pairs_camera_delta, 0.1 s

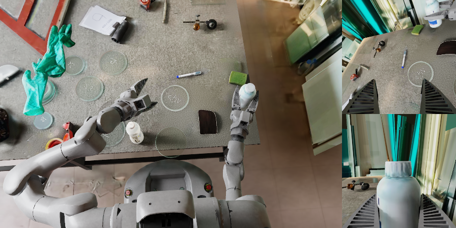R 365 -110 1347, 26 -90 35, 96 25 -9, 87. L -89 -94 1184, 42 -38 82, 36 90 24, 97. Camera 1366, 0 -32 -95

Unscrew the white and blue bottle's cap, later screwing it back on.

R: position x=-53 y=+13 z=-18 rotation rx=+0.4 ry=-1.6 rz=-5.8 grip=-32 | L: position x=+28 y=-36 z=+4 rotation rx=+6.5 ry=-6.5 rz=+7.0 grip=-3
